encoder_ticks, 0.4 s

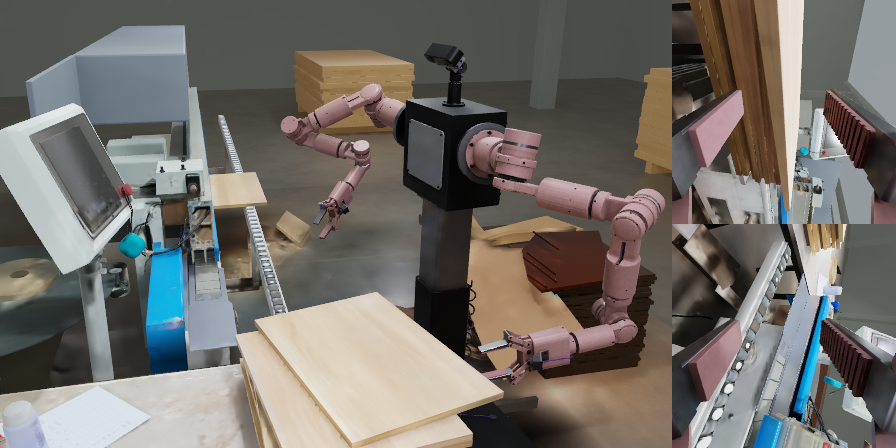R joints -34 63 -26 -136 -28 88 11, 312 -197 183, 69 55 -48, 38 29 88, 61. L joints -14 -42 119 -92 -53 -90 -79, 221 654 158, 97 -19 -15, 15 -3 99, 63. Camera 935 1679 923, -32 -88 -34, -94 34 0
1658,2764,1754,500,1728,3054,2172,61,1885,1568,3400,1001,1449,1022,1154,63

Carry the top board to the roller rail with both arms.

1632,2807,1759,534,1690,3054,2162,61,1798,1520,3427,1080,1468,1012,1126,61
